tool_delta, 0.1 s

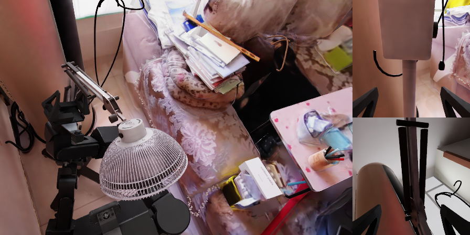R -172 648 396, 29 -88 38, 75 45 48, 75. L -230 1056 401, -6 -9 99, 100 6 7, 79. Camera 1596, 18 86 47, 98 -21 0

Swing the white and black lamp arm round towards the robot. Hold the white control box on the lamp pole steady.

R504498500500500501501 L499499498500500500501
